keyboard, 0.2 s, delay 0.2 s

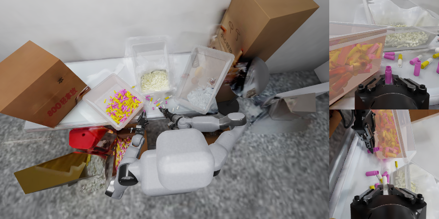R -68 1124 436, -66 43 61, -17 -88 44, 9. L -207 1191 434, 8 30 95, 100 0 -8, 14. Camera 1210, -2 93 35, 100 2 0

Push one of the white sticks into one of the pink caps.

R> a27 r3 s3 i10 q13 l13 x9 L> x14
